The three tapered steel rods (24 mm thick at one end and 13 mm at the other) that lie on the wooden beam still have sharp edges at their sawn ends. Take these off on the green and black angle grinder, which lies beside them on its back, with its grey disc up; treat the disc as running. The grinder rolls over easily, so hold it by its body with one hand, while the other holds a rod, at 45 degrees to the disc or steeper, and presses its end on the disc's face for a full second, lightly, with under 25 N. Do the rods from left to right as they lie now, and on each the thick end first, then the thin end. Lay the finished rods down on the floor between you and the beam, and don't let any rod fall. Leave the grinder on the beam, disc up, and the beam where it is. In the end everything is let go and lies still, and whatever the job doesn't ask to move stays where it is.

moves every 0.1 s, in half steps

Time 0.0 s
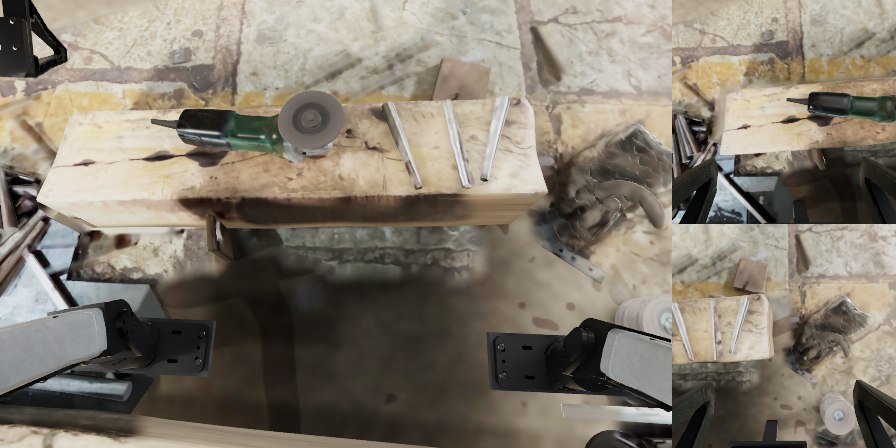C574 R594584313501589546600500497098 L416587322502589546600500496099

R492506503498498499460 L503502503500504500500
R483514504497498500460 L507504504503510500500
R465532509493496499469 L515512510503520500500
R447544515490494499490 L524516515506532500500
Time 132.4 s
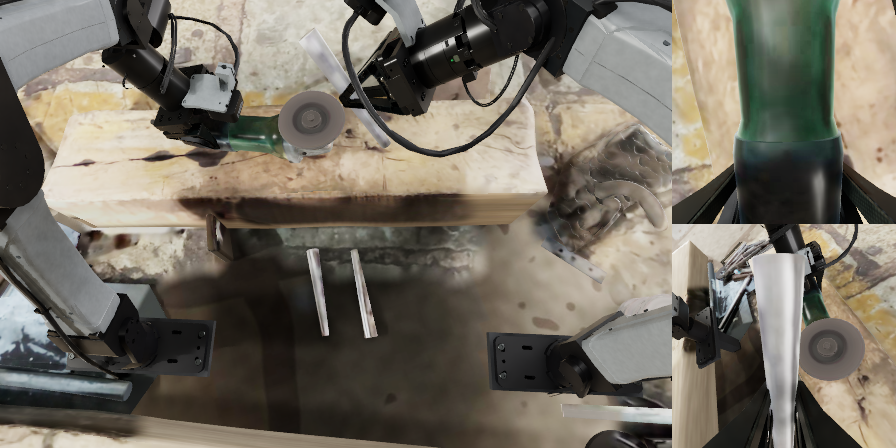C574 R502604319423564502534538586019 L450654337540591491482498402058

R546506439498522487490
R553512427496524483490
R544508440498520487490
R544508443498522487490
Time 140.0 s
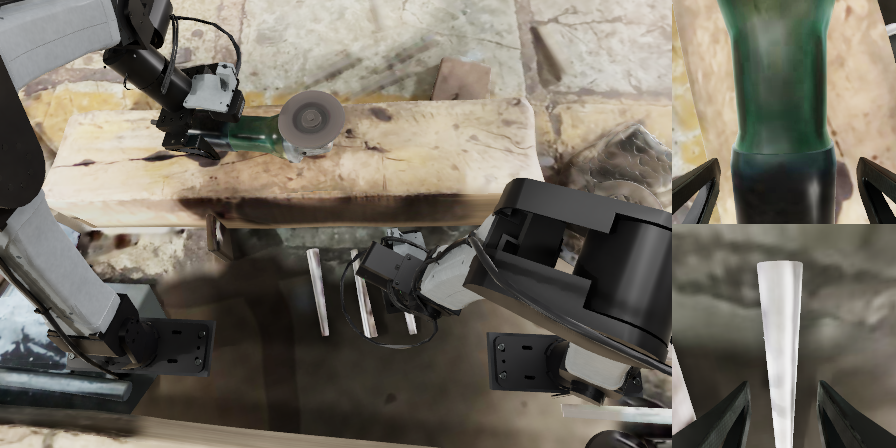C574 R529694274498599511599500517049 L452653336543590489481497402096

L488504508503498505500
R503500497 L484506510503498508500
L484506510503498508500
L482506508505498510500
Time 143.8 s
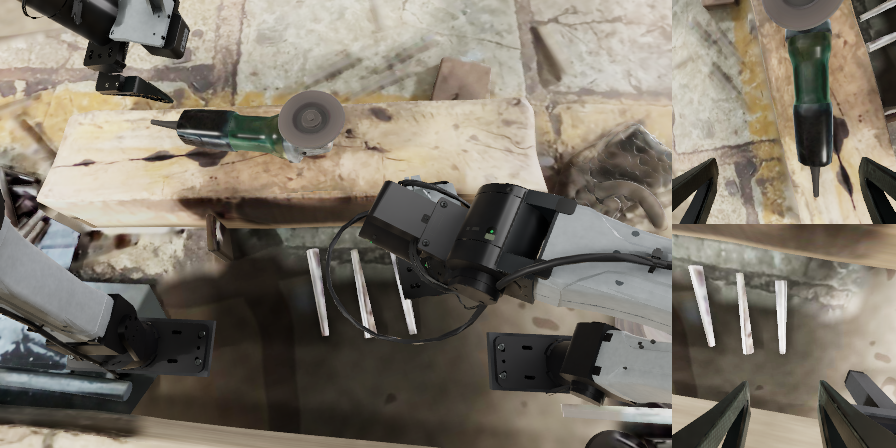C574 R529639275499599511599499517049 L445618342546588509481519404098

L492504506
L493504505
L493504505
L493504505
L493504505
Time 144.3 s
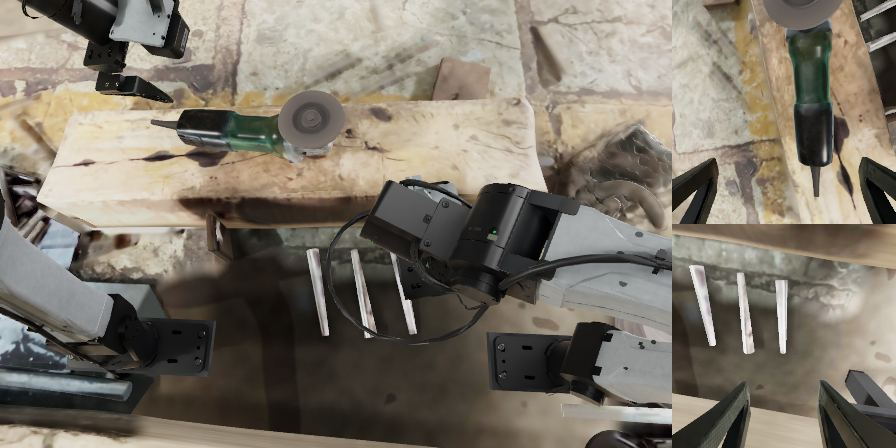C574 R529639274499599511599499517049 L445618342546589509481519404098

L493504505
L493504505
L495502503
L496502505
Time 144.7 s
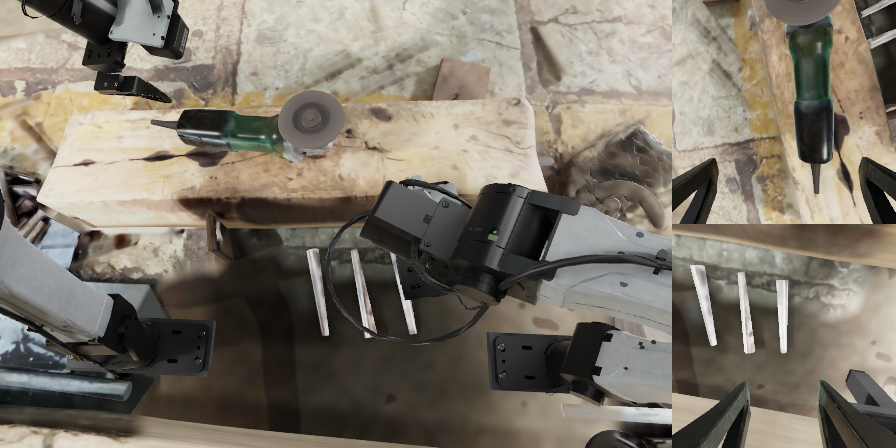C574 R529639274499599510599500517049 L444618343544589509481519404098

hold
hold
hold
hold
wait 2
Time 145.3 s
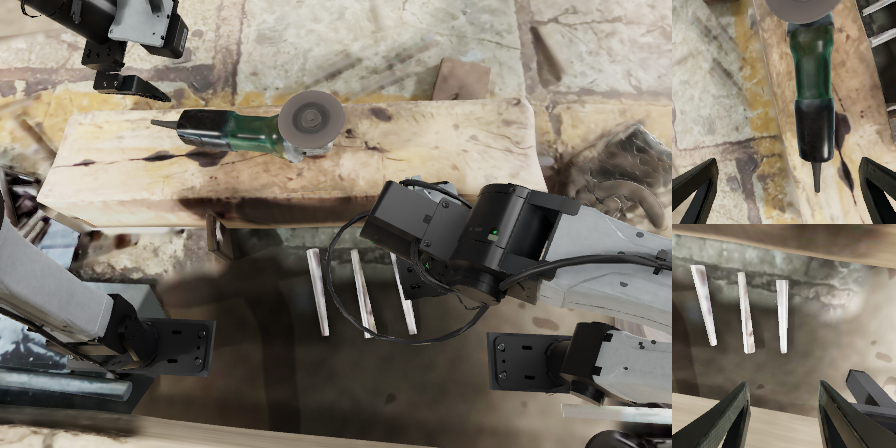C574 R529639274499599510599500517049 L444618343544589510481520404098

hold
hold
hold
hold
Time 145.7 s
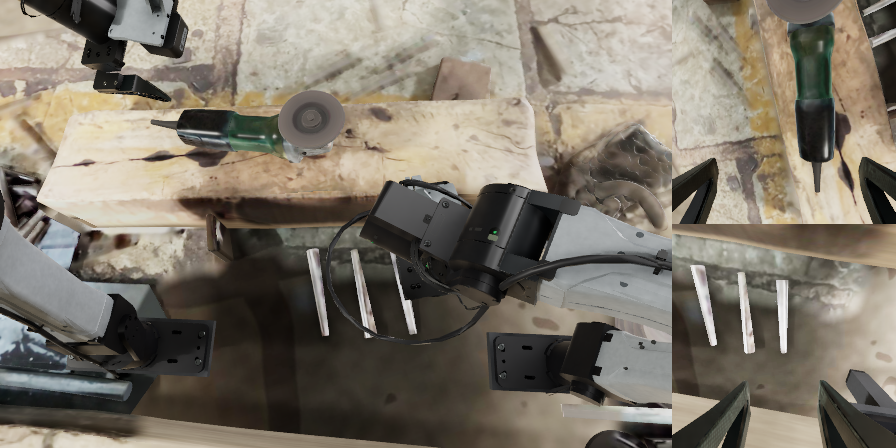C574 R529639274499599510599500517049 L444618343544589510482520404098

hold
hold
hold
hold
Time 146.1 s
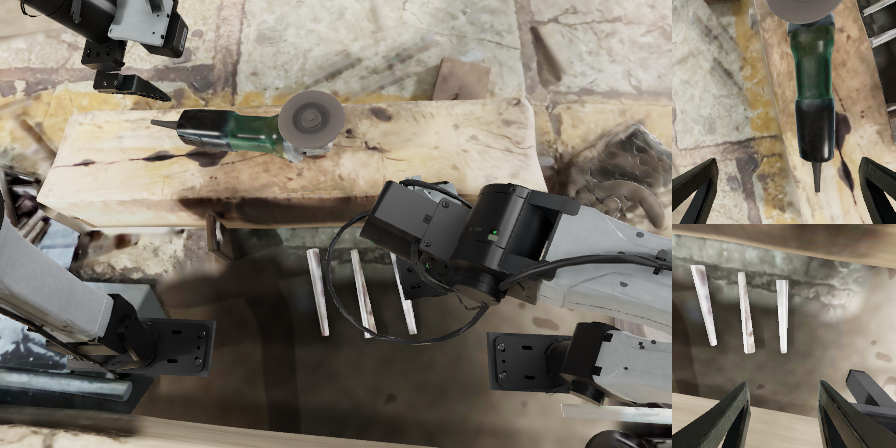C574 R529639274499599510599500517049 L444618343544589510482520404098

done
